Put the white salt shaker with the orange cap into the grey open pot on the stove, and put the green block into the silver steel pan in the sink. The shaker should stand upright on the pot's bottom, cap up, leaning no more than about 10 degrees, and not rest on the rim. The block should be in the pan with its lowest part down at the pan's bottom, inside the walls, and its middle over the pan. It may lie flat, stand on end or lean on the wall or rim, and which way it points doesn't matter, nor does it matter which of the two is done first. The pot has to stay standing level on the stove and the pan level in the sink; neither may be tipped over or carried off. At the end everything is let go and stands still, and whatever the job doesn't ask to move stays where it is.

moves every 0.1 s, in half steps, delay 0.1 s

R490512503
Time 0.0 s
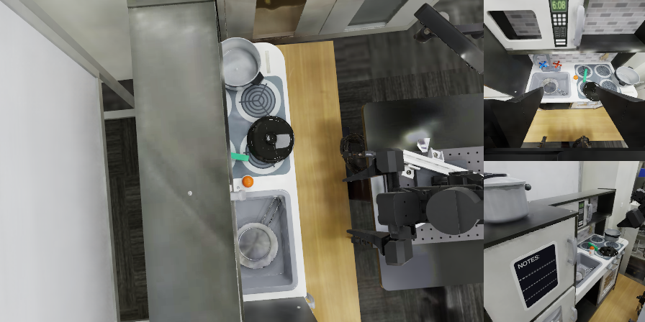C587 R545663242424564494493501600086

R481526506
R465550508500504500500
R453566509500508498500
R439584515500510498500
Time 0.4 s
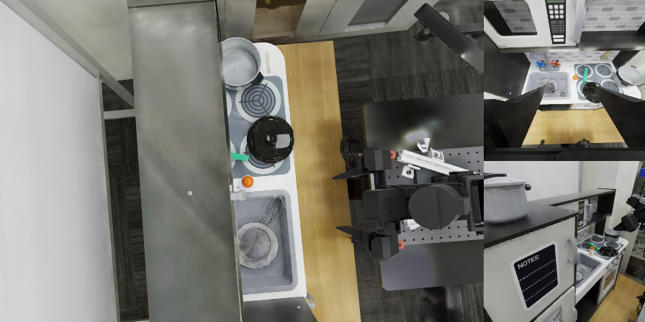C587 R540670243424565495494501600086

R434592519500512498500
R430598520500514498490
R432596519500514498490
R431594517500514498490
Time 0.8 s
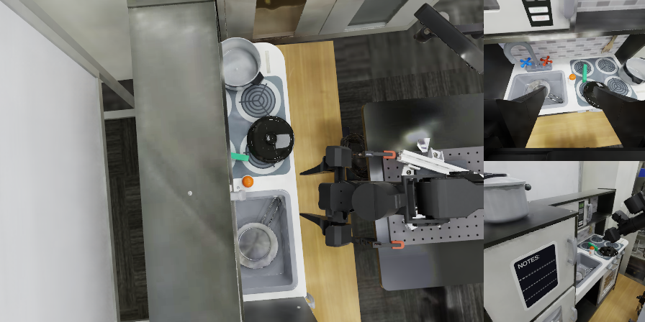C587 R527689247425566502503501600075

R431590517500512498495
R439574515500510498493
R449562512500506498500
R463538508
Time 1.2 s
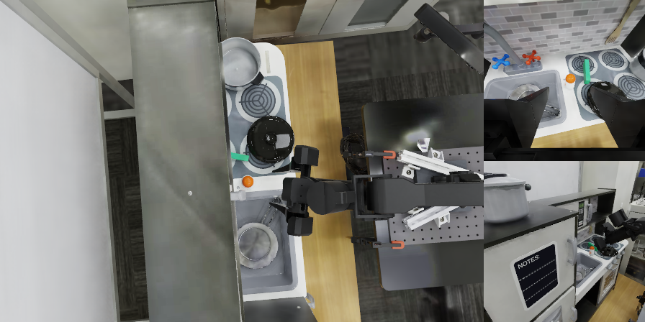C587 R514707250427568507510501599064

R473526507500504500500
R486510500
R496502498
hold
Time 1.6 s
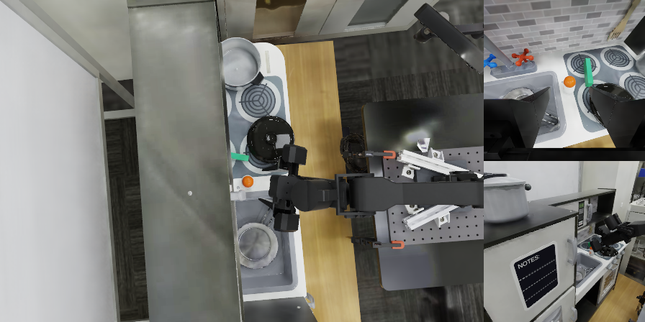C587 R510712251427568509512501599063

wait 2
R486512502
R474524505
R463534508
R456534507
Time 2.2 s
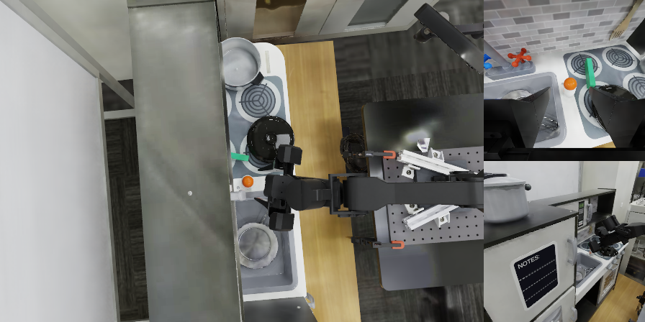C587 R507715252427568509513501599063

R464528506
R474520503
R484512504
R488506501
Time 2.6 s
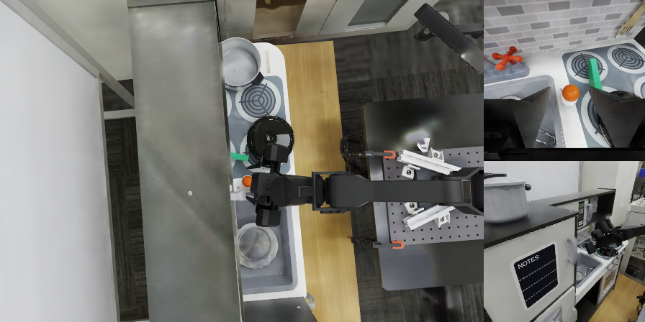C587 R500720253427568509513501599063

R496504498500498500460
R498498500502500502460
R498500502502500500460
R498498500500500500473
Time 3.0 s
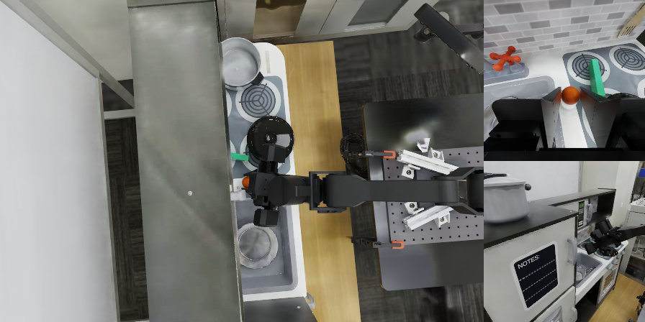C587 R499721253427568509513501599026

R500500500500500500477
R500500500500500500477
R500502500500500500477
R500488498
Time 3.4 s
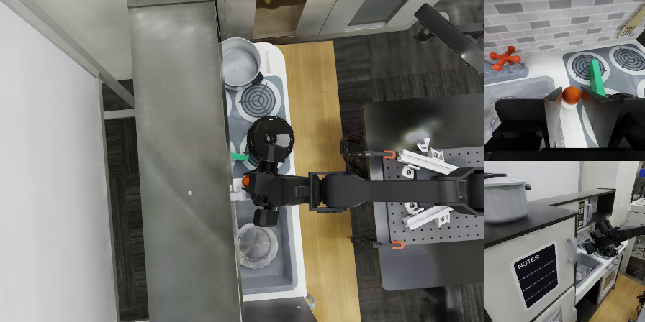C587 R499721253427568509513500599025

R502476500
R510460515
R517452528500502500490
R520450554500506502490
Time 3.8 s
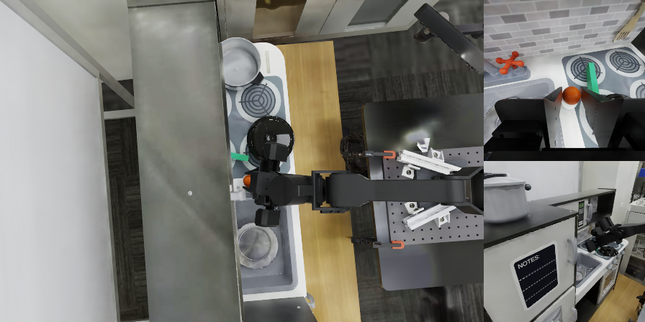C587 R501716254427568509513500599020

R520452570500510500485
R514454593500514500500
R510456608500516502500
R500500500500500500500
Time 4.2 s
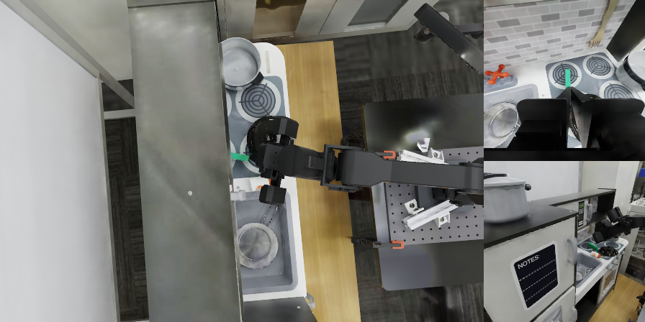C587 R504707270428568515521501598000

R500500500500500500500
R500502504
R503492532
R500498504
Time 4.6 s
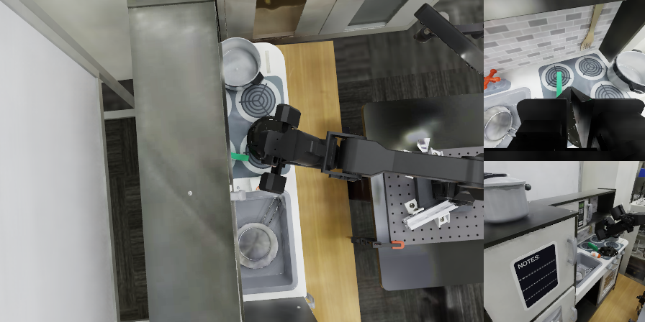C587 R504706273428568516523501597000

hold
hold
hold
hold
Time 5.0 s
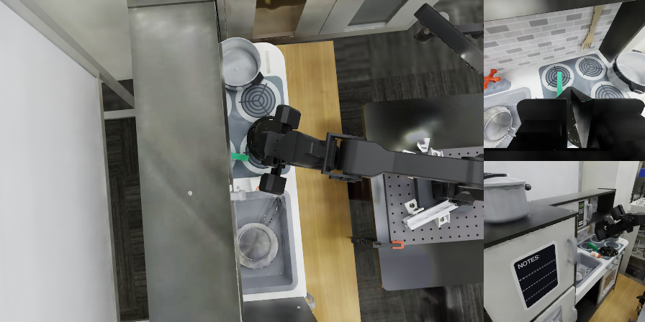C587 R504706273428568516522501598000

hold
R507506489480516500500
R512514481460532502500
R517516474442546502514
R520518476434552501506
R518512476434554499510
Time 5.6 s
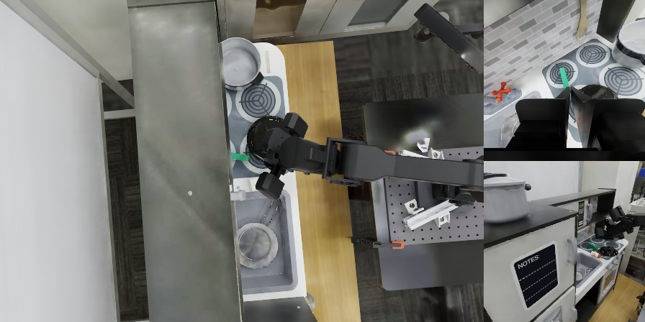C587 R507708269431571513544527585006

R516512478434556499500
R516508480437558497516
R514508480437560497505
R514508480437562495513
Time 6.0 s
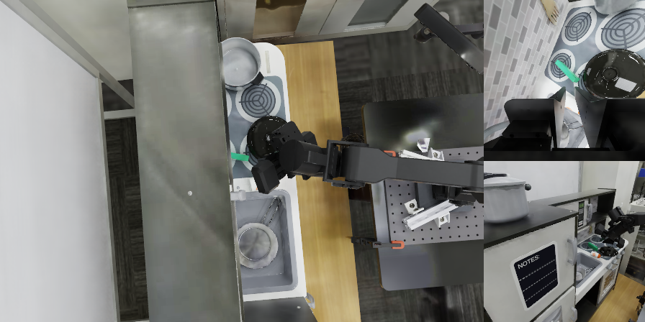C587 R510711265436576508572556542016

R514512480439562495508
R514512482441562492512
R514514480443562492507
R512512479443564490513
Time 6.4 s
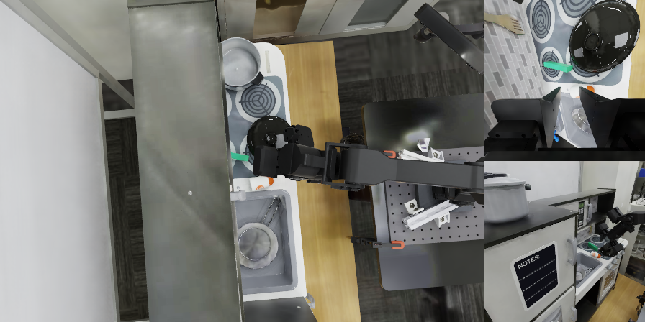C587 R514713261442581503580558483032

R510514479445566490508
R510516481446566488513
R510518483446568488508
R508522479448568485507
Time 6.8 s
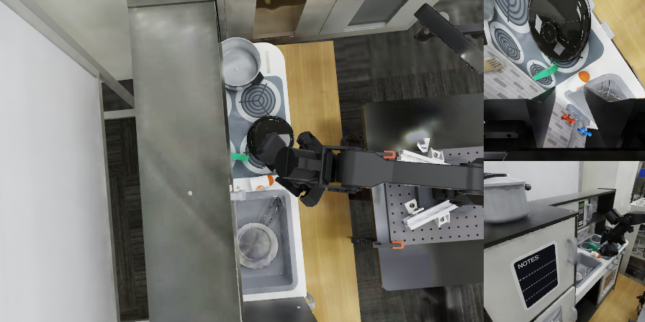C587 R516716257448586498562536430048

R506528477450568483500
R500528484460560484500
R497528488466550488500
R495516494483526494500
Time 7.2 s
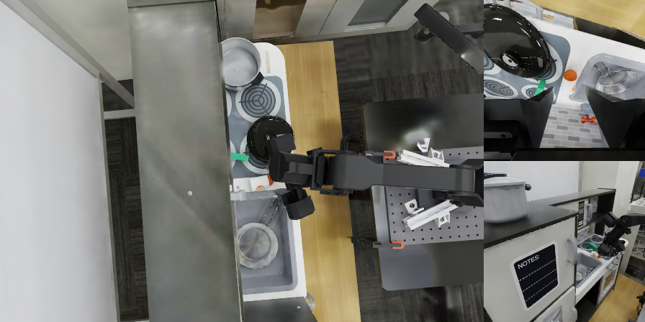C587 R516721252455589493526505403051

R498506498494508499500
hold
hold
hold
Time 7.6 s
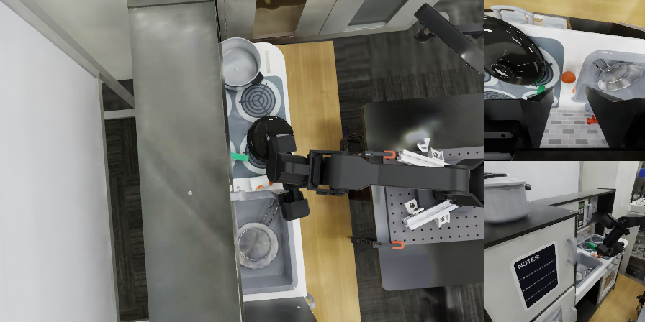C587 R516722252456590492519500402051

hold
R494514503
R488526503
R484532500
R484534500
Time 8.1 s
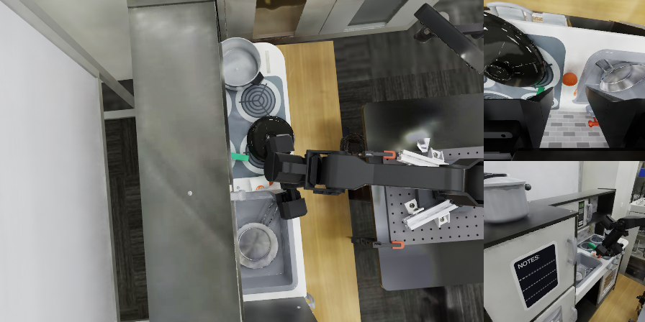C587 R515725252456589492519500402051

R488528499
R490520499
R494514499
R496508498
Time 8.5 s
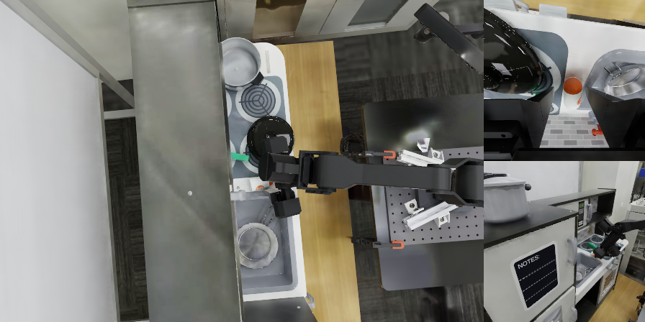C587 R512730252456589492519500402051

R498506498500500498460
R498504500500500498460
R498502500500500500463
R500498500500500502475
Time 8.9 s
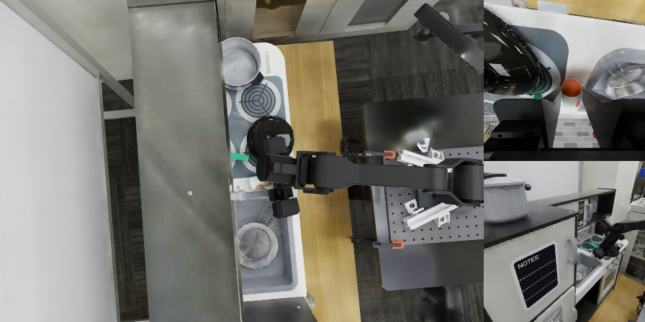C587 R512731252457590492519500402026

R500500500500500500475
R500500498500500500475
hold
hold
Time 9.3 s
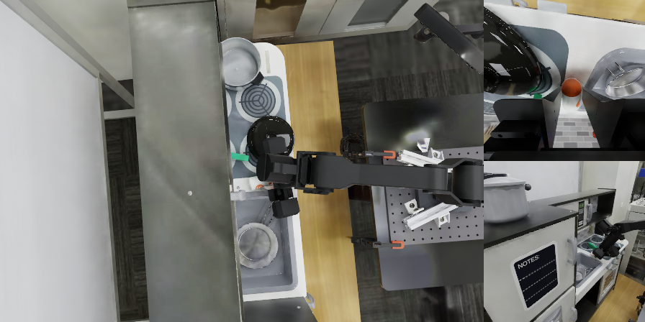C587 R512731252456590492519500402026

R502490502
R504478502
R506472499515478508490
R506472499528454517490
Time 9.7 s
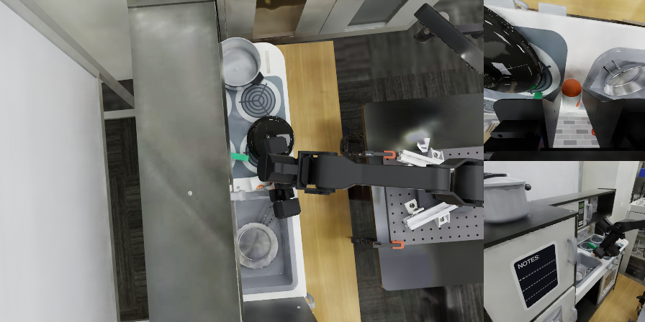C587 R512729252456589492520501402026

R506480497541438522490
R502482500545434525490
R502488500551432525490
R502488500553432524490
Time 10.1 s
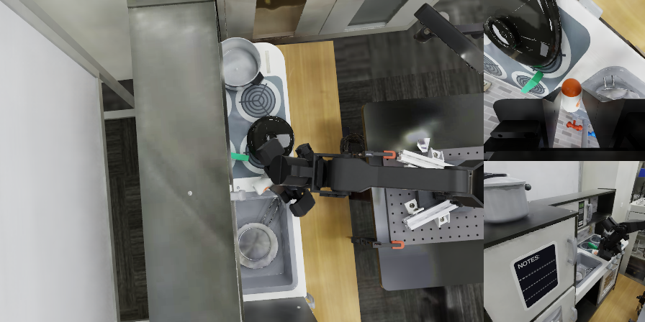C587 R514725252446584494556531423026

R502486502555436522490
R500484500557438522490
R498488500561438522490
R498488500561440524490
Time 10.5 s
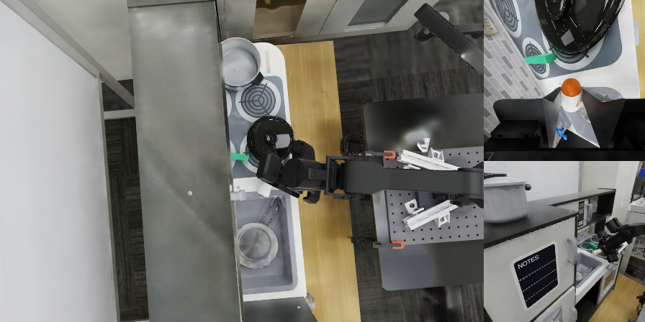C587 R514723253435576496574561472026

R496488502563444521490
R494488503565444521490
R493490507566448519490
R490492505569448521490
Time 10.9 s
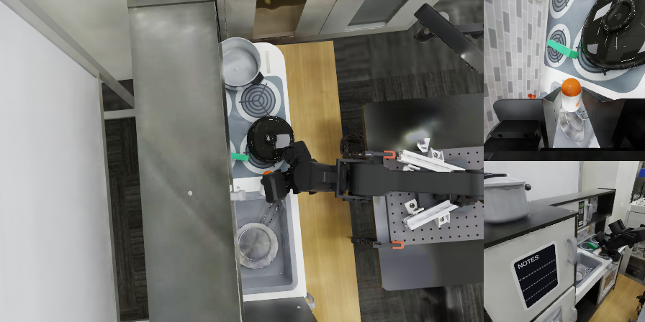C587 R513721253426567499564571531026

R490494505571452521490
R491498507572454518490
R491500507574456516490
R490504505574458516490
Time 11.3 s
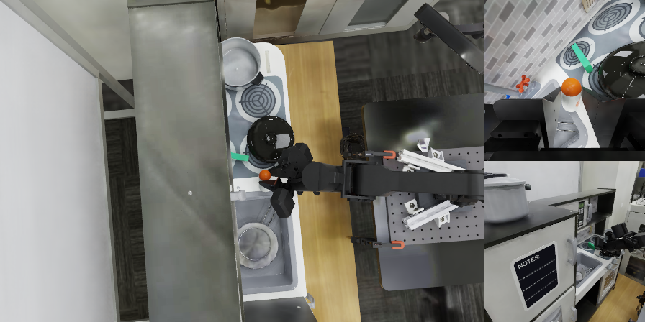C587 R510720255418557501535550579026

R492510503576460516490
R492514505578462518490
R494516503549478511490
R498520500523490504490
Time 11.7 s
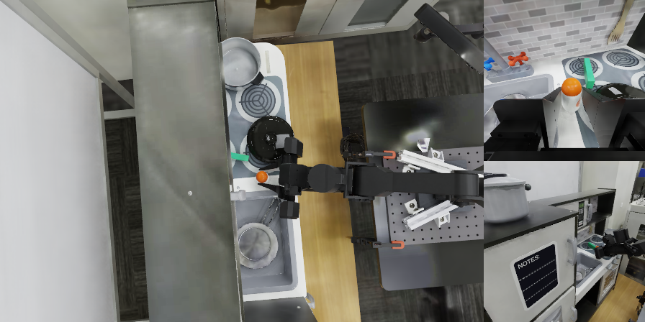C587 R509722255411546503506506600026

R500516498
R500512500
R500504500498500502535
R500504500498500500535
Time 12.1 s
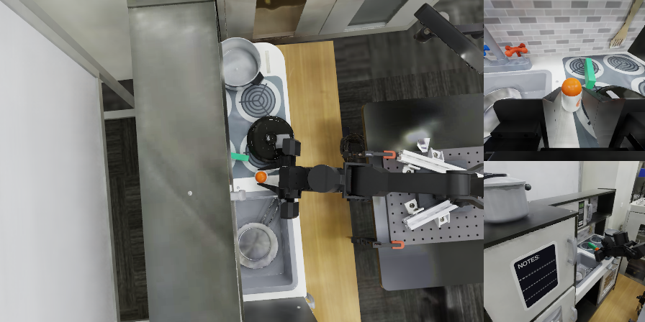C587 R508724255411545503504500600027

R500504500500500500532
R500500500500500500511
hold
hold
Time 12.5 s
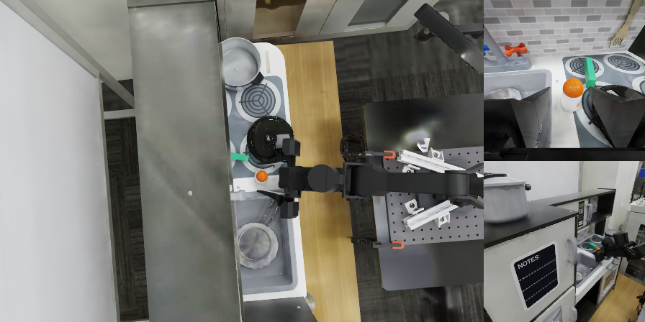C587 R508725255411545503504501600061

hold
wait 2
R498494502500506478495
R498488504497512458495
R498488502498512460495
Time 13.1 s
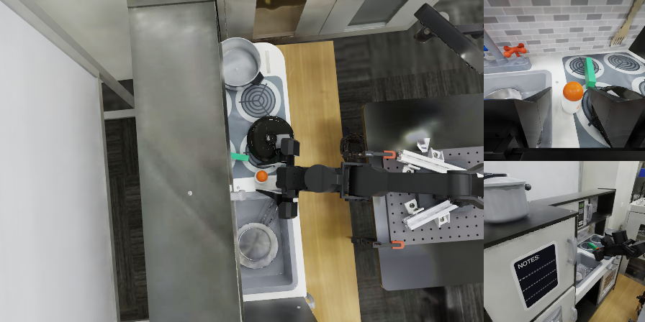C587 R508724256415553504506501600054

R500496502497510470500
R498496500498504484460
R500498500499502492460
R500500500500500498464
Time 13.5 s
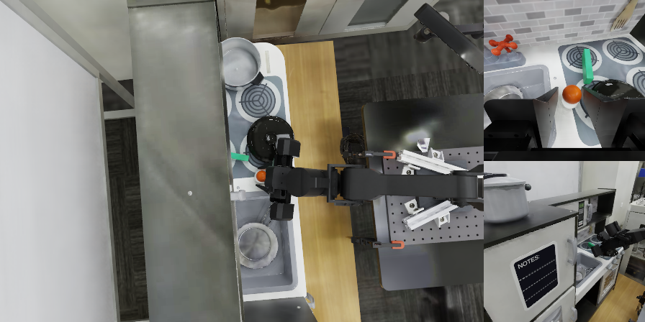C587 R508722256427567508511501599031

R500502500500500500476
R500502500500500500476
R500504500500500498476
hold
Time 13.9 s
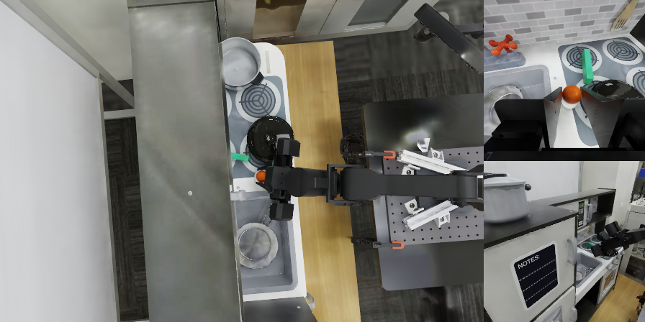C587 R508722256427568508511501599025

hold
hold
hold
R500488500
R500476498
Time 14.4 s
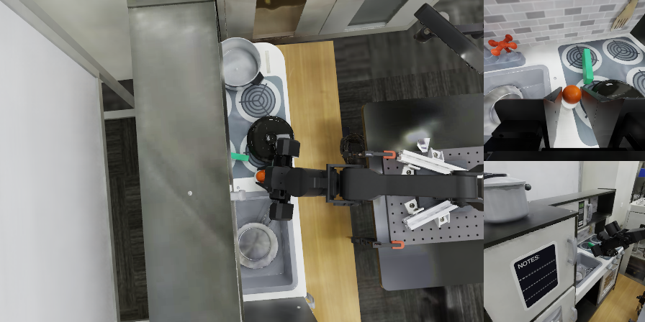C587 R508722256427568508511501599025

R497460512500502500490
R495452525
R491448551500506502490
R489448570500510502490
